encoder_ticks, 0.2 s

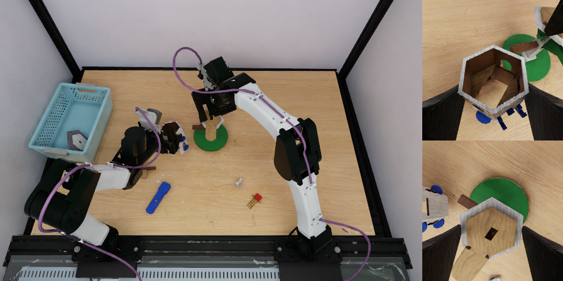R joints 33 128 116 -48 -5 8, 430 -7 128, 38 34 -86, 47 -87 -15, 78. L joints -21 89 26 46 7 -13, 364 131 107, 84 -46 -29, -40 -89 24, 70. Camera -152 0 963, 50 -1 -87, 0 -100 1
2424,3503,3365,1498,1992,2139,78,1804,3064,2346,2573,2128,1895,70

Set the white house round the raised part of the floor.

2427,3498,3345,1506,1993,2143,36,1804,3064,2346,2573,2128,1895,29
